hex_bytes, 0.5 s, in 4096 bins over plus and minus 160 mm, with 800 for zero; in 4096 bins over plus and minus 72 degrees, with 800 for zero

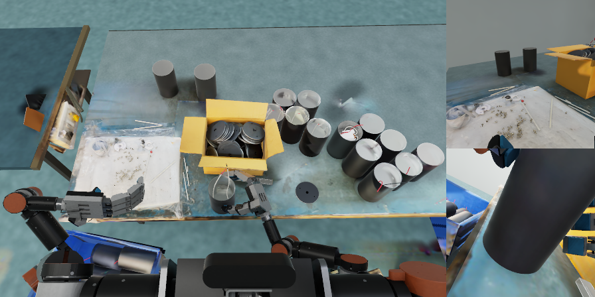R -12 1129 394, -89 43 -13, 2 -25 -97, 84, tips -99 -45 146, -133 -159 144, -100 -168 142, -64 -171 138. L -448 1040 407, 0 34 94, 95 -30 11, 144, tips -104 35 147, -157 205 127, -127 221 126, -95 235 127. Camera 1232, -2 88 48, 100 2 0

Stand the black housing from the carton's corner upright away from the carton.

7FE8047F77F38067FC39B7F08168077AE7907EA7587087DE70666B7F680080080080080080000E800800800800800800800800800800800800
